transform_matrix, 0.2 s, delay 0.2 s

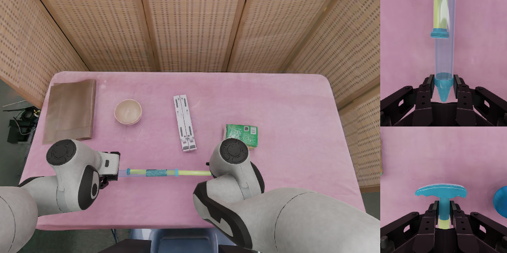R 376 -105 67, 0 0 -100, -100 -5 0, 17. L 350 309 65, 0 0 -100, -100 -7 0, 30. Camera 240 1 877, 37 1 -93, 6 -100 2
right matrix: 0.045 -0.999 -0.004 0.376 -0.999 -0.045 0.002 -0.105 -0.002 0.004 -1.000 0.067; gripper: 0.017
left matrix: 0.073 -0.997 0.001 0.350 -0.997 -0.073 0.000 0.309 0.000 -0.001 -1.000 0.065; gripper: 0.030

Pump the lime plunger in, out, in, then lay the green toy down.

right matrix: 0.044 -0.999 -0.004 0.374 -0.999 -0.044 0.000 -0.069 -0.001 0.004 -1.000 0.066; gripper: 0.000
left matrix: 0.074 -0.997 0.003 0.350 -0.997 -0.074 0.000 0.309 0.000 -0.003 -1.000 0.065; gripper: 0.000
